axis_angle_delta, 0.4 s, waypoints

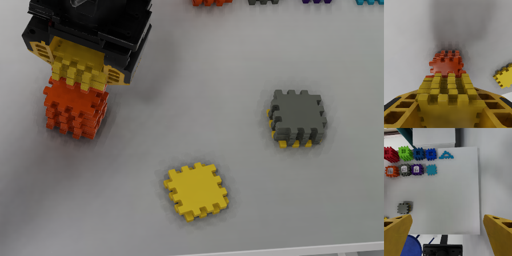R 276 -352 301, 46 1 -89, 0 -100 -2, 94. L 251 119 92, 1 -1 -100, -43 -90 0, 44. Camera -247 215 721, 54 -24 -81, -15 -97 19

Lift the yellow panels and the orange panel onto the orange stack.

right position: 0.0 0.0 0.0; rotation: -0.40 -0.60 0.69 0.1; gripper: 9.4
left position: 0.2 0.2 -1.6; rotation: 0.39 0.24 -0.89 0.3; gripper: 3.8
